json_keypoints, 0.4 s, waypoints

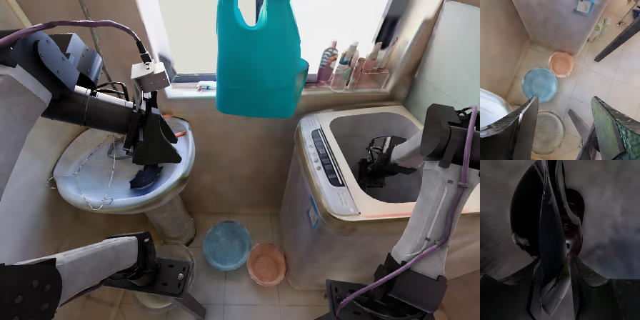R 440 -399 358, 51 -3 -86, -11 -99 -2, 27. L 173 186 762, 36 -75 -56, -89 -46 4, 60. Camera -107 5 1034, 68 11 -73, 13 -99 -3
{"right": {"points": [378.5, -394.9, 461.4, 442.5, -375.5, 359.1, 437.5, -422.5, 357.9]}, "left": {"points": [129.4, 276.1, 828.5, 137.3, 168.0, 763.1, 208.6, 204.8, 760.3]}}

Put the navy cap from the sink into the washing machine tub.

{"right": {"points": [372.0, -381.3, 345.6, 439.4, -374.3, 246.0, 438.7, -394.3, 246.1]}, "left": {"points": [129.6, 276.1, 828.4, 137.4, 168.0, 763.1, 208.8, 204.8, 760.2]}}
